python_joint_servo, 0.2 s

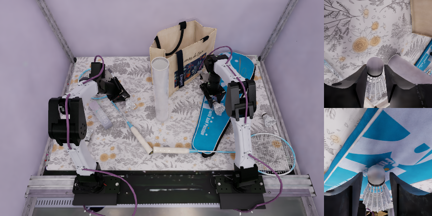R joints 10 141 120 -77 1 -10, 404 -247 35, -12 -5 -99, 34 -94 0, 46. L joints -1 106 72 -27 26 -33, 409 206 94, 43 -45 -79, 28 -76 59, 27. Camera -178 9 961, 51 1 -86, 0 -100 -2
right.servo_j([0.170, 2.453, 2.101, -1.349, 0.020, -0.177])
right.gripper.move(0.046)
left.servo_j([-0.022, 1.858, 1.264, -0.474, 0.452, -0.575])
left.gripper.move(0.027)

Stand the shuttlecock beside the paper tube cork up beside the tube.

right.servo_j([0.170, 2.453, 2.101, -1.348, 0.020, -0.174])
left.servo_j([-0.046, 1.768, 1.109, -0.161, 0.556, -0.451])
left.gripper.move(0.000)
